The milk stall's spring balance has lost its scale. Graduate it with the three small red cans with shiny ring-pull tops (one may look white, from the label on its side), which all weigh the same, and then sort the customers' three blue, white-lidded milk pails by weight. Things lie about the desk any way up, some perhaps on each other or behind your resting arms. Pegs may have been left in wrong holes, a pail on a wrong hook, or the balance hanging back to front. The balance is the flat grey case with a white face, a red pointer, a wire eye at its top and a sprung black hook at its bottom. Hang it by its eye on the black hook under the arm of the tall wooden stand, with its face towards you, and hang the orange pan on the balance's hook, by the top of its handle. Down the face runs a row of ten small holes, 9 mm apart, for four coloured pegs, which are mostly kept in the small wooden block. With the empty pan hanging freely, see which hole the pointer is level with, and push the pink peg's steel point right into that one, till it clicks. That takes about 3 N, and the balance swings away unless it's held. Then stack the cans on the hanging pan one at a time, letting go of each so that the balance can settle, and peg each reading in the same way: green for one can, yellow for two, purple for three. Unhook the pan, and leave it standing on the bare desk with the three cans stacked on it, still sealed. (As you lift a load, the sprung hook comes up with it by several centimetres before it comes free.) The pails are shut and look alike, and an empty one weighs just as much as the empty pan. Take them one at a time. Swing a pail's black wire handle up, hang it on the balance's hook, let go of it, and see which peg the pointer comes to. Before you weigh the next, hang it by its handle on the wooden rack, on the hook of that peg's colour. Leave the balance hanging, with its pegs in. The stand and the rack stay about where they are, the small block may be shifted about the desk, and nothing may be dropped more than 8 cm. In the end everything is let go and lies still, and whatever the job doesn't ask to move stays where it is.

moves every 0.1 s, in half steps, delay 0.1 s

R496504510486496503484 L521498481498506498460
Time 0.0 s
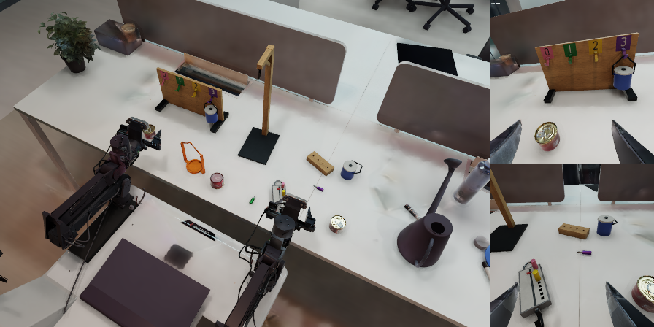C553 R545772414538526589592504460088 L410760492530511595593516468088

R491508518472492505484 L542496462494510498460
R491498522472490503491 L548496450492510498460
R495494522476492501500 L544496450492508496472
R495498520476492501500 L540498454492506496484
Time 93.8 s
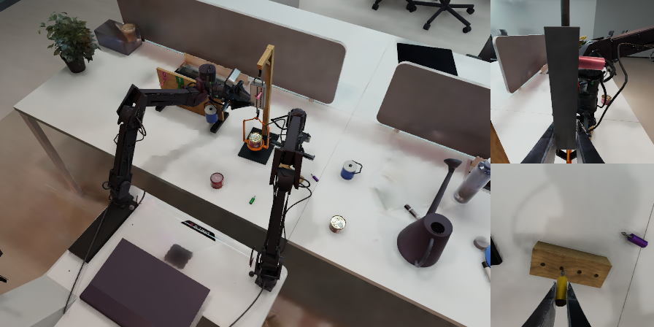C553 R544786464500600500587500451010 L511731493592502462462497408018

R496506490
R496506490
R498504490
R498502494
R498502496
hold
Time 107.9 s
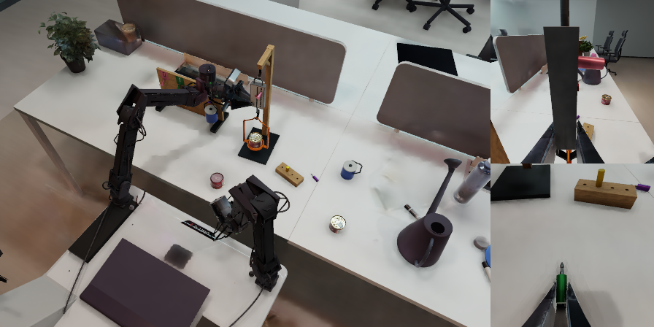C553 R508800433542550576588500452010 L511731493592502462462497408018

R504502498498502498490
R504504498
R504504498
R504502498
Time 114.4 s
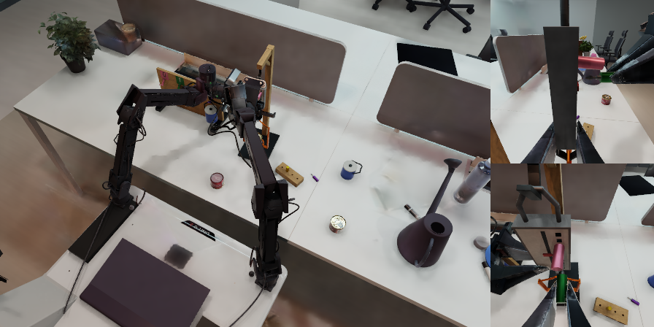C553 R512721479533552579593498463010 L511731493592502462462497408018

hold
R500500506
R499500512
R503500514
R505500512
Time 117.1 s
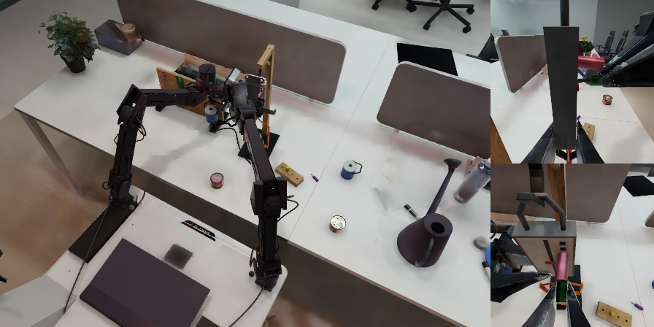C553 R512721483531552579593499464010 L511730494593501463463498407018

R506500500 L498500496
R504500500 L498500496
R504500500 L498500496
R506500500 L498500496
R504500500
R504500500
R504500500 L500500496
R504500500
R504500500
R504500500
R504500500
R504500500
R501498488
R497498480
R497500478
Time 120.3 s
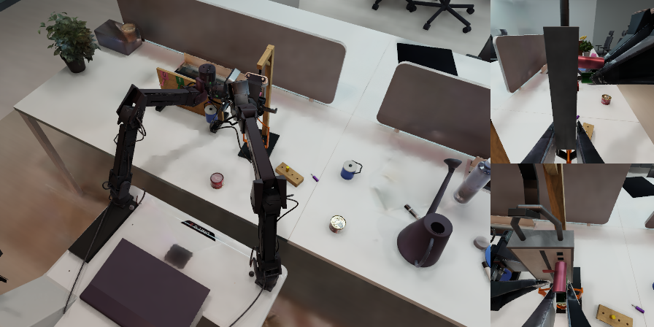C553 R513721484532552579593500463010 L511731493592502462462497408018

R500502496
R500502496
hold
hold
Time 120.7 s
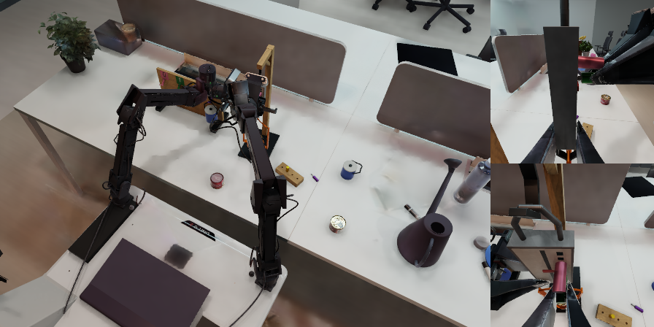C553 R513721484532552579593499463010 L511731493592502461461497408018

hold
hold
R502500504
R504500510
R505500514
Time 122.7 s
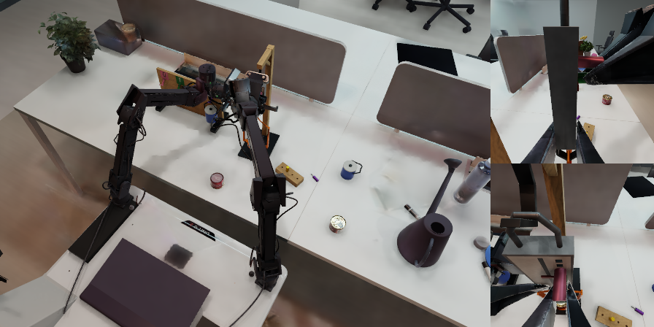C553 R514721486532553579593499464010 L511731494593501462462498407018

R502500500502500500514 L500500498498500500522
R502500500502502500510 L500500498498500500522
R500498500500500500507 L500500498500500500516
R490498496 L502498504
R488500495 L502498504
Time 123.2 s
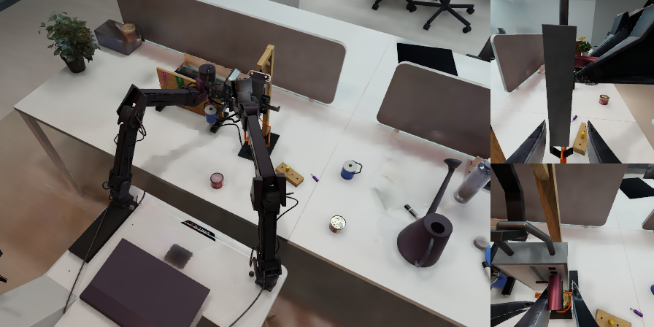C553 R516721487534551579592499462020 L510731493592502461461495408038

R492502496 L502498504
R496502498 L502498504
hold
hold
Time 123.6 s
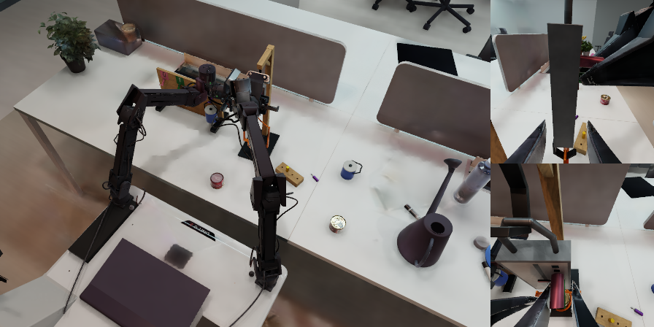C553 R515721486533552579593499462020 L511731493592502462462496408038

hold
hold
hold
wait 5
R489498472 L472502509500500500536
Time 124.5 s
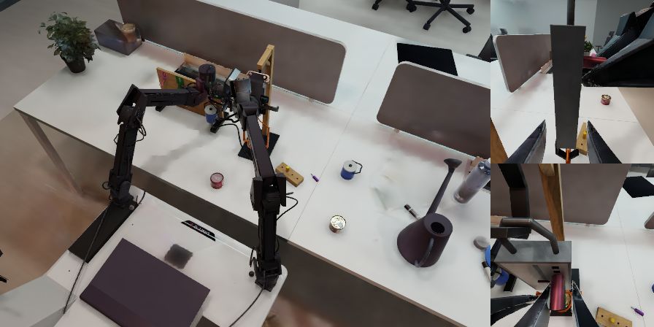C553 R515721486532552579593499463020 L511731493592502462462496408038

R478500445 L443504518500498502536
R484496459 L451502514500498500522
R503516466494506504500 L460516488500490504505
R518544459484508507500 L462538462498482508500
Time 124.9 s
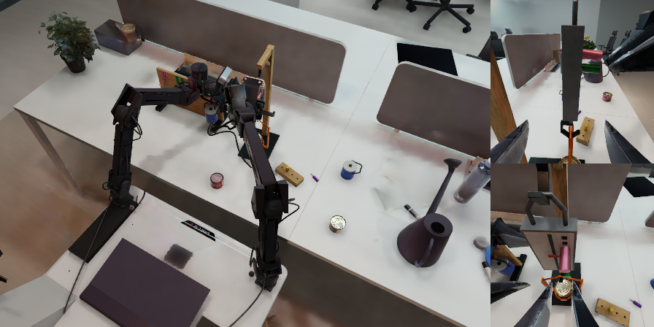C553 R511721478531553579593499464020 L502733495594503466466496406074

R520550453480506507500 L461540466500478510500
R524550459478504511500 L467540469502476508500
R528558463475504513500 L470546463500474510500
R527560467476504511500 L474544461498476510500
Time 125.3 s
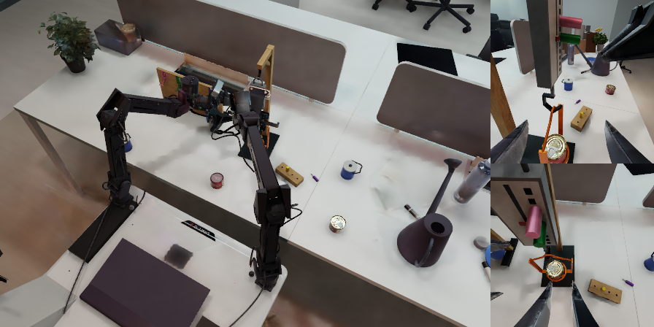C553 R515729471530564571592499462020 L496740489597509478479493403074

R527560471473504513500 L474542463500474510500
R527560473473504513500 L472546463500470510500
R527558475475504513500 L474544465500472508500
R527564477473504513500 L473544467500472508500
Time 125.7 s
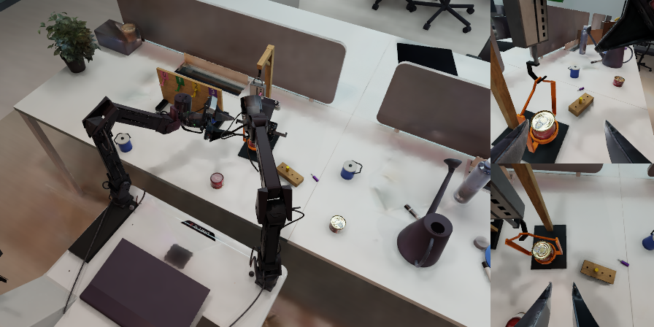C553 R521739465526576559591500460020 L490749480599516495496492400074

R527568481471504513500 L472548465498472510500
R525564483474504511500 L474544465498474510500
R527564485472504511500 L471546467498472510500
R528564489471504513500 L470548465498470510500
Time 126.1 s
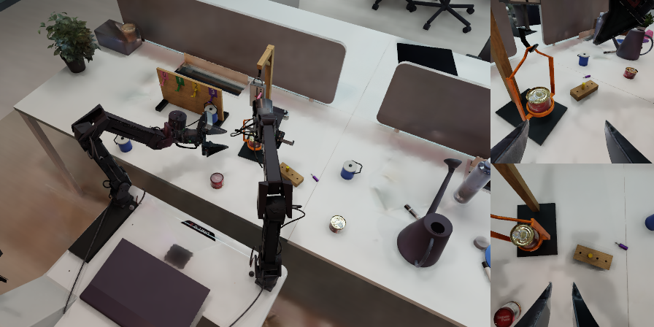C553 R526749462521586546590501456020 L485758472597523511513493401074

R526560491473502513500 L471546467498472508500
R528558493474502511500 L471546467498472508500
R528560497471500513500 L470548465498470510500
R526558499473500513500 L469544469496470510500
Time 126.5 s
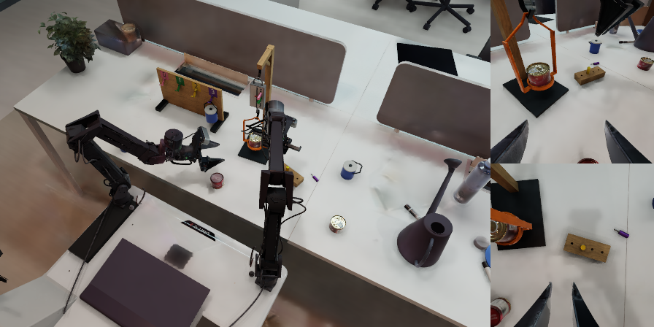C553 R532760461515594531589501454020 L479767463592530527529494405074

R526558499473502513500 L467546471496470508500
R528558503471502513500 L465550466498468508500
R526558501474502511500 L467548469498470510500
R524554499474500511500 L467546473498470510500
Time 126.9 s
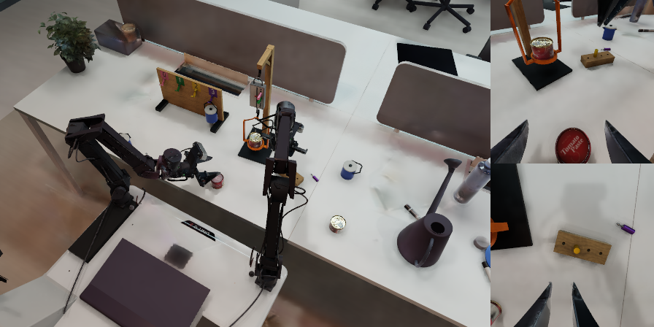C553 R537770462508599515587501452020 L474776455584535541545496411074

R520542501478500509500 L467548473498470510500
R514538499482500509500 L467548475498474510500
R510530494484500507500 L473536485498478508500
R504518494490500506500 L476530489498482506500
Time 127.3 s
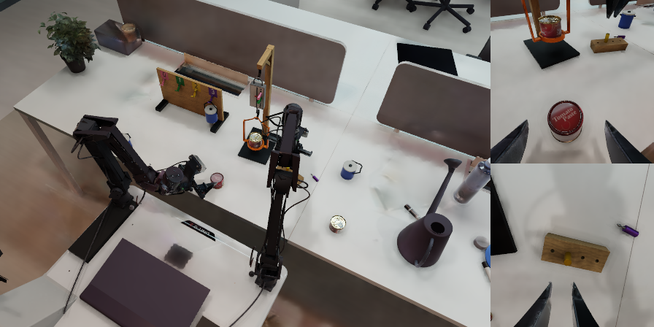C553 R542778463503600504587499451020 L469783449575540553558499418074

R500510492494500504500 L480526491498484506500
R500506492 L480524491500486506500
R500504494 L482520495500488506500
R498506494 L484520497500490506500
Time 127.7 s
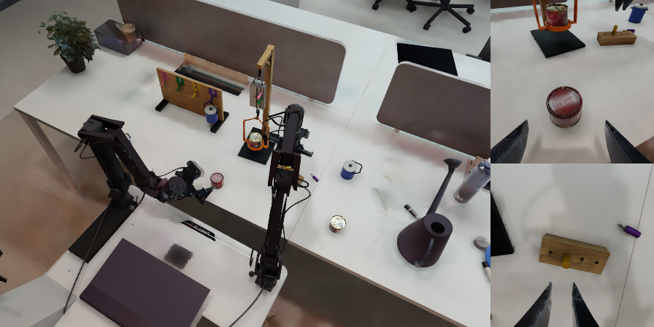C553 R542779463502600502587500450020 L467786446570542558564499423074

R498506494 L484518497502490504500
R498506494 L484518497502490504500
R500504496 L484516497502490506500
L486514501502494504500
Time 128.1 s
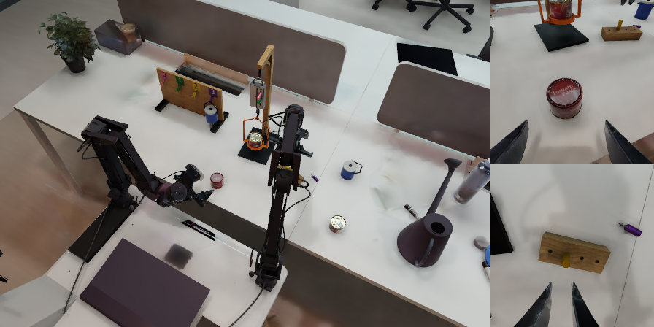C553 R542779463501600501587499451020 L466788444567543561567499426074

L488510505502496504500
L490506506
L492506506
L492504506
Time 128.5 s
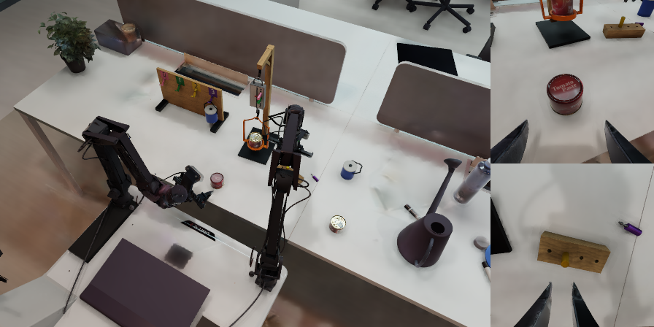C553 R542780463501600500587499451020 L465789443566543561568500427074

L492504506
L494504506
L496504504
L496502502
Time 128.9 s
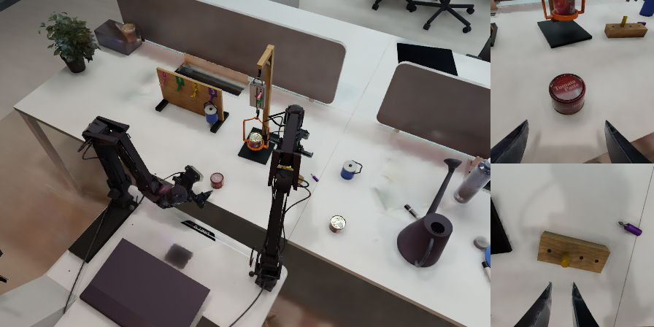C553 R542780463501600500587499451020 L465789444566543562569500427074

hold
hold
hold
hold
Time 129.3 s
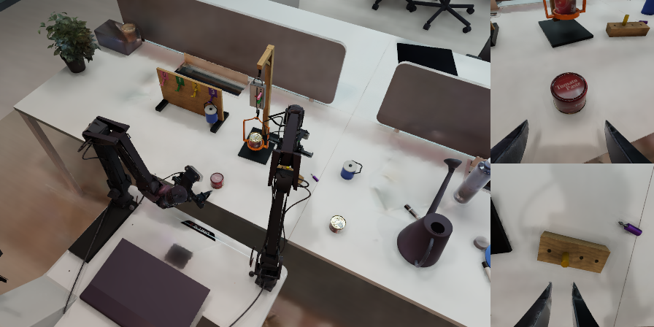C553 R542780463501600500587499451020 L464790444565543562569501427074

R502528500 L514510511
R504554500 L527518521502500498500
R504542504 L525512513
R504532508 L532508511
R502532506 L535512516
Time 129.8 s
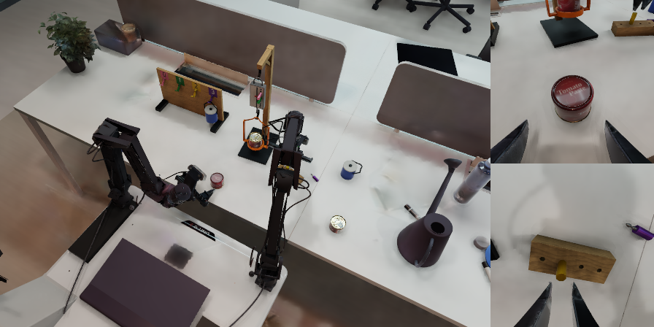C553 R542788462501600500587499451020 L468793448564543564570502429074

R500532504 L533514517
R500528506 L529510513
R500520504 L524506507
R502510504 L522506505
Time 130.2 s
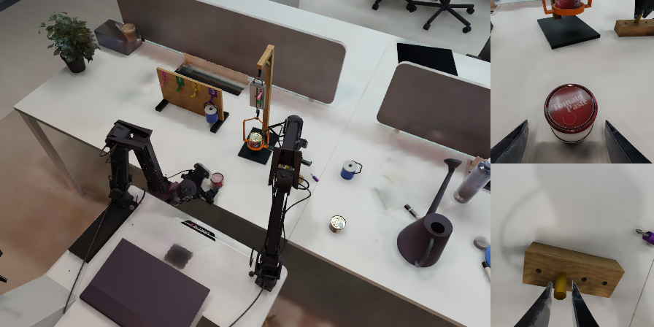C553 R542793462501600500587499451020 L472796452564543564570502429074

R500504504 L520506505
L518504505
L516504505
L516504505
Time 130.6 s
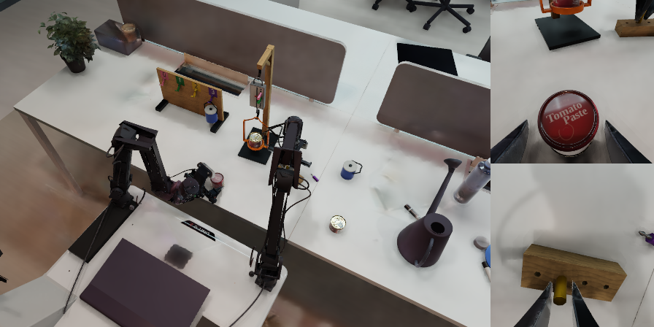C553 R542793462501600500587499451020 L474797454564543564570502429074

L518504505
L514502501
L510500496
L506500496
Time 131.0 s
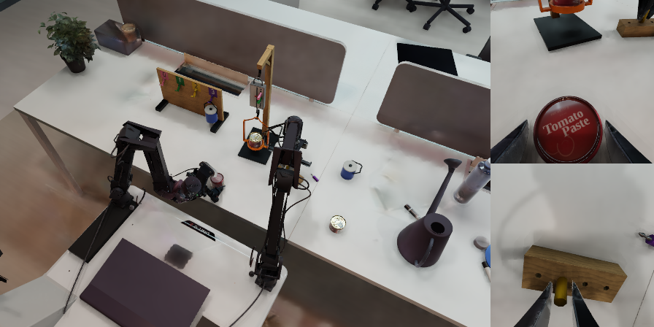C553 R542793463501600501587499451020 L475798455564543564570502429074

L506498496
L506498496
L506500496
L504498496
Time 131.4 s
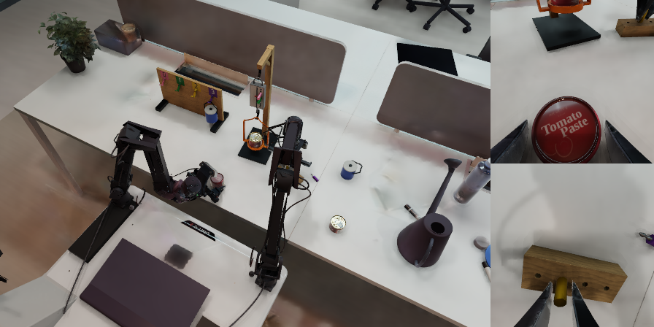C553 R542793463501600500587499451020 L476798455564543563570501428074

hold
R502500500498500500480 L502500498500500500460
R500500500498500500480 L502500498500500500460
R500498498500500500490 L500500500500500500460
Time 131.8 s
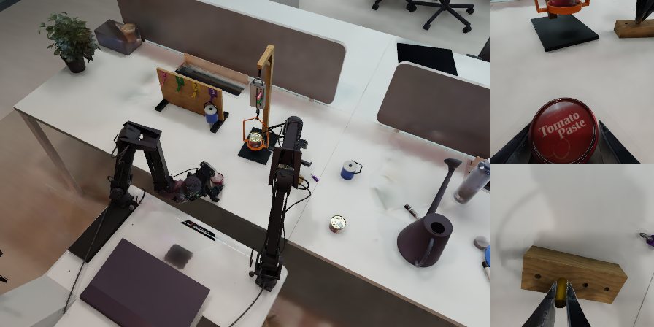C553 R542793463501600500587499451010 L476798455565543563569501428052

R500498498500500500491 L498500500500500500460
R500498500500500500491 L498500500500500500460
L500500500500500500460
hold
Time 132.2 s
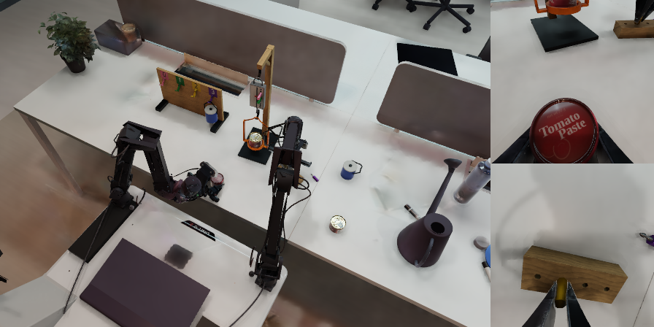C553 R542793463501600500587499451010 L476798455565543563569501428052

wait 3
R500470500
R500440498502500498490
R500448498
R496444500512498493490
R492434502524498489490
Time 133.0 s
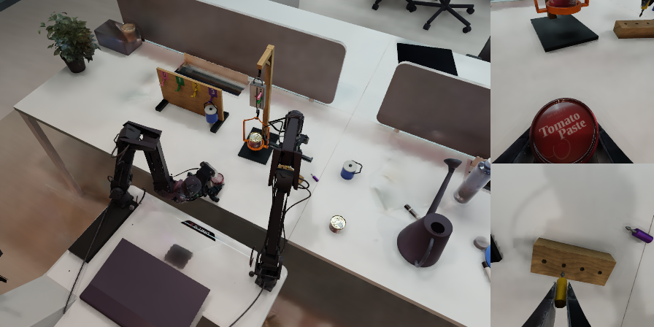C553 R542785462501600501587499451010 L476798455565543563569501428052

R494442506524498489490
R495438512531498485490
R494436508533500481490
R496448510527500487490
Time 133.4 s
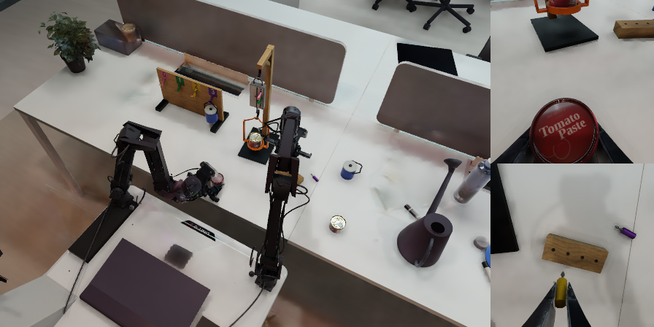C553 R541774462508598516588500453010 L476798455565543563569501428052

R495442514531500487490 L502472502
R496438508533500483490 L506442506
R494418510541498480490 L539428528500492498490
R491410516545498478490 L564436547500488502490
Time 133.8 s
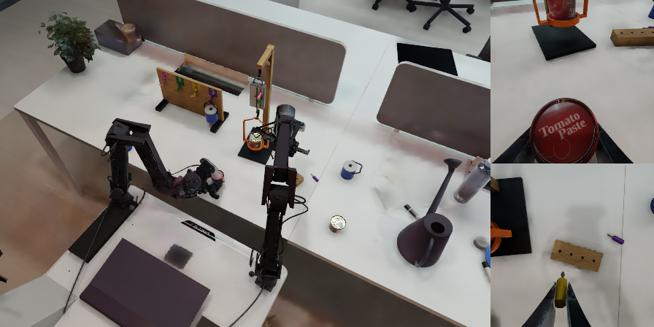C553 R538761462518591537589501455010 L479789456565542563570500429052

R493414514545500478490 L574442555500488504490
R493414514545500478490 L576442555500488504490
R493412514545498480490 L578440557500488504490
R493410514545498480490 L578444555500488504490
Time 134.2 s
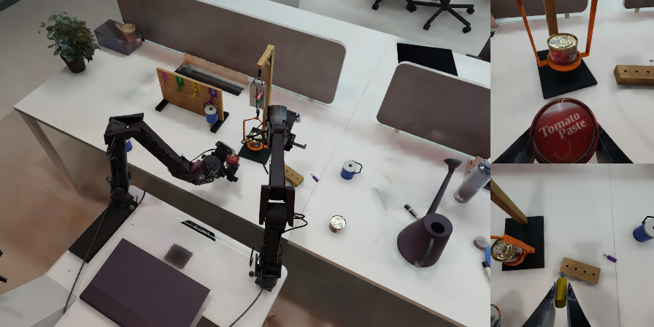C553 R536748462527578557590501456010 L493779466559543568576500435052

R493408512545498478490 L566452549500490504490
R491406512545500478490 L554458540500490502490
R492406510545500480490 L529478523
R492408510543498480490 L508490508
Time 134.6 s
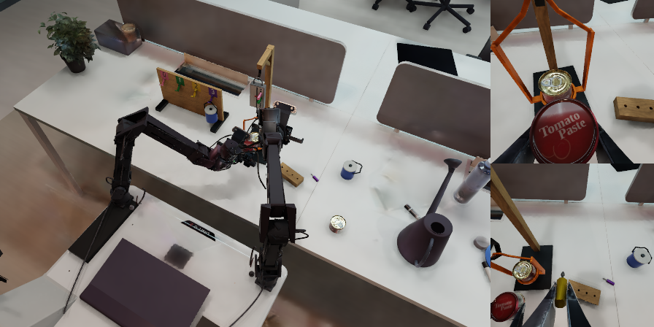C553 R534733463533557575591501459010 L506771475554544572579501439052

R498436508531500485490 L500496504
R496434508531500485490 L502492504
R494424506535500483490 L502492504
R494434506531500487490 L502492504
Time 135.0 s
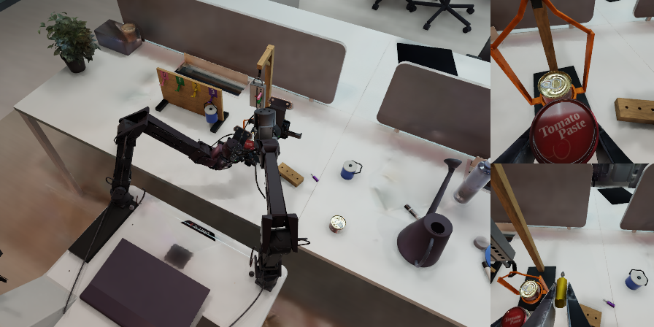C553 R532722464537539584592500460010 L506771475553545572580502439052

R496436504530500489490 L502492502
R496442504528500489490 L502492502
R494438504528500489490 L502494502
R498448502522500491490 L502496502
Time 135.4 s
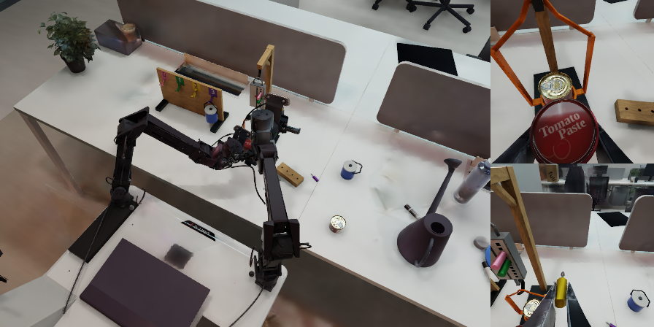C553 R530711465538521590592499462010 L506770475553545572580502440052

R498458500520500493490
R498462500518502493490
R496462502516502495490
R498464500516500495490
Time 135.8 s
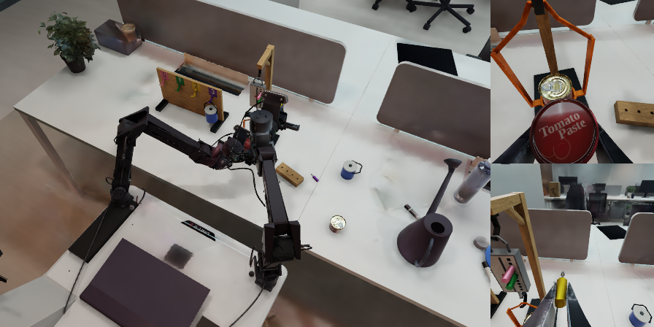C553 R530707465538513592592498462010 L506770475553544572580502440052

R500468500514500495490
R498468500514500497490
R498470500514500497490
R498472500514500497490
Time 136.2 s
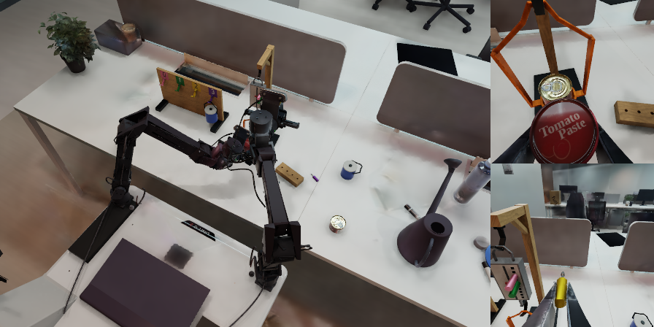C553 R529703465538507592593498462010 L506770476553544572580502440052

R500478500510500498490
R500482500508500500490
R500486500506500500490
R500486500506502500490
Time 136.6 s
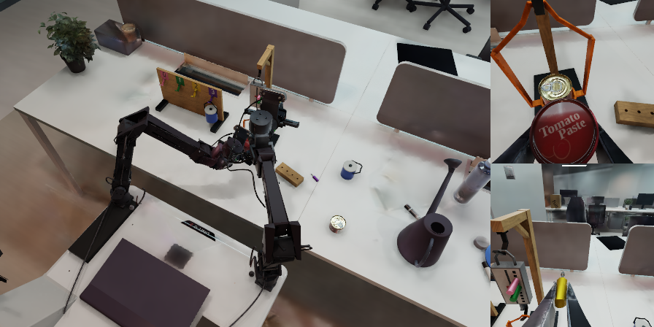C553 R529702465538505592593498462010 L506770476553544572580502440052

R500486498508502500490
R500486500508500500490
R500490500
R500494500
hold
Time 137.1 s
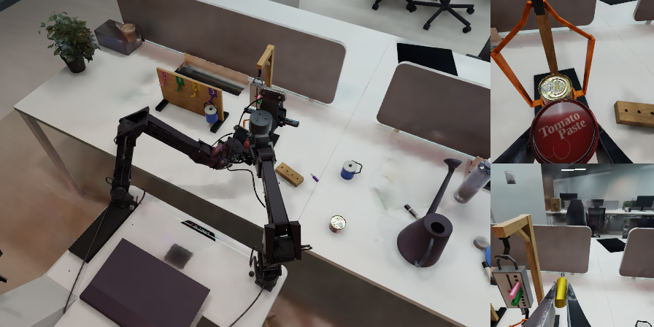C553 R529700465538502592593499462010 L506770476553544572580502440052

hold
hold
hold
hold
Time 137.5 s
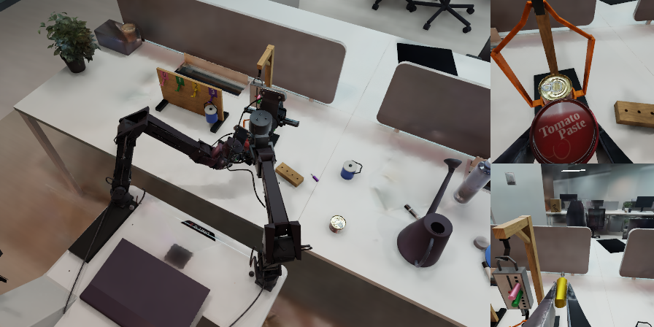C553 R529700465538502592593499462010 L506770476553544572580502440052

L509506524
L518510549
L525508565
L527502561
L521498535
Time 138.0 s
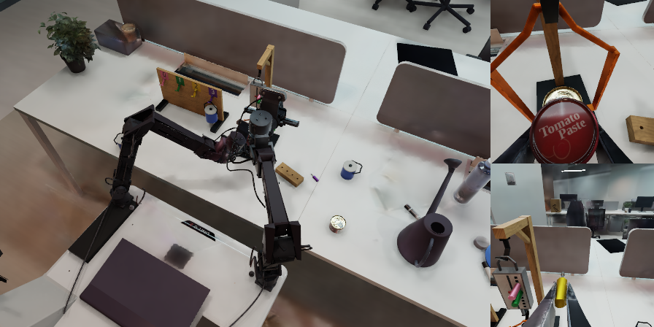C553 R529700465538502592592499462010 L510771487551544574582501442052

L519502527500506502490
L521504527500506502490
L519504531
L511502519
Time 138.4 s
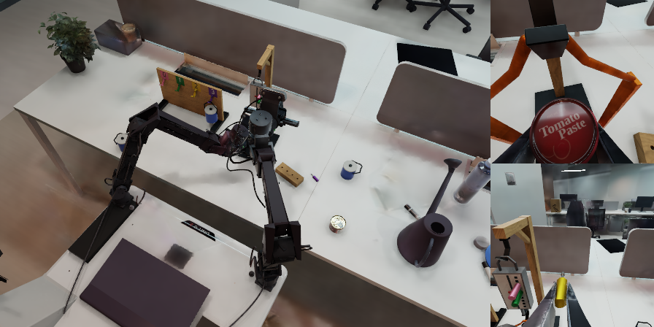C553 R529700465538502592592499462010 L513772493552544573581502441052

L508512504
L506520494
L506522494
L504514494
